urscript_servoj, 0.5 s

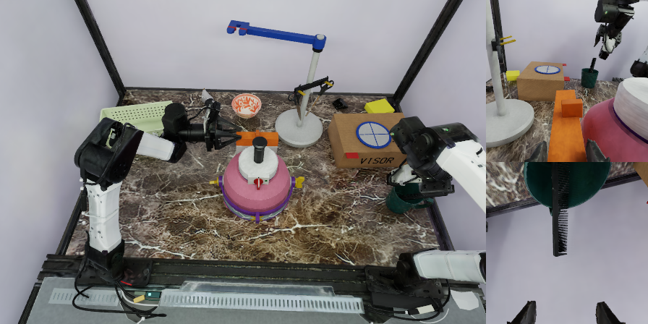R joints 18 72 66 -85 44 -66, 209 -465 208, 15 -67 -73, 96 -7 26, 50. L joints -23 119 61 60 67 -7, 373 72 179, 0 -100 2, -99 0 11, 31. Camera -198 36 863, 56 2 -83, 4 -100 0
servoj([0.3069, 1.2613, 1.1557, -1.4853, 0.7628, -1.1502]) # right
rq_move(116) # right
servoj([-0.3993, 2.0842, 1.0712, 1.0442, 1.1674, -0.1284]) # left
rq_move(168) # left

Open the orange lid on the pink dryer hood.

servoj([-0.3866, 2.1067, 1.1157, 0.9530, 1.1745, -0.5837]) # left
rq_move(187) # left
